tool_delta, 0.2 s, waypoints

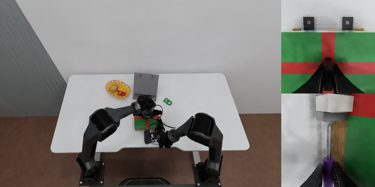R 109 1000 371, -3 86 50, -4 -51 86, 11. L 37 933 439, -1 98 18, 100 0 5, 10. Camera 1027, 0 84 54, 100 0 0

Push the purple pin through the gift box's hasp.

R499497501501499500489 L501501501500500499490
